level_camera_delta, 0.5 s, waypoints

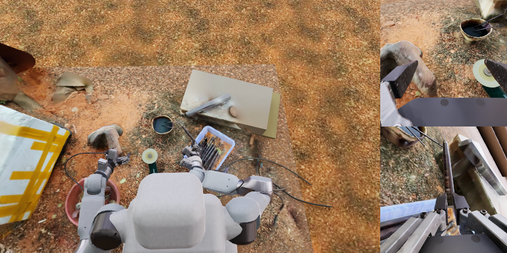R 45 1431 510, -2 48 88, 54 -73 41, 10. L -376 1340 422, 20 60 78, 97 1 -25, 101. Camera 1569, 1 92 39, 100 -1 0

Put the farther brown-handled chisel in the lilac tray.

R539527440482551542490
